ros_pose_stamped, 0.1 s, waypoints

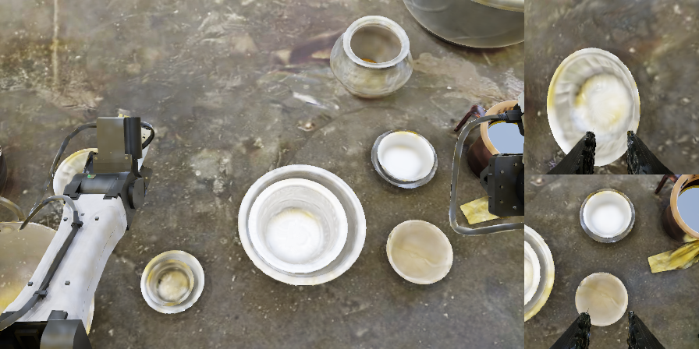R 273 -274 307, 49 0 -87, -1 -100 -1, 26. L 401 284 104, 50 38 -78, -12 -86 -50, 22. Camera 57 34 825, 42 -2 -91, -5 -100 0
right_pose: {position: {x: 0.2733, y: -0.2744, z: 0.3072}, orientation: {x: -0.968, y: 0.006, z: -0.253, w: 0.001}}
right_gripper: {position: 0.0258}
left_pose: {position: {x: 0.4014, y: 0.2843, z: 0.1039}, orientation: {x: -0.935, y: 0.126, z: -0.234, w: 0.235}}
left_gripper: {position: 0.0221}

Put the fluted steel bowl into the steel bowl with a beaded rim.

right_pose: {position: {x: 0.2736, y: -0.2746, z: 0.3071}, orientation: {x: -0.968, y: 0.008, z: -0.252, w: 0.004}}
right_gripper: {position: 0.0260}
left_pose: {position: {x: 0.3927, y: 0.2902, z: 0.0899}, orientation: {x: -0.939, y: 0.138, z: -0.207, w: 0.237}}
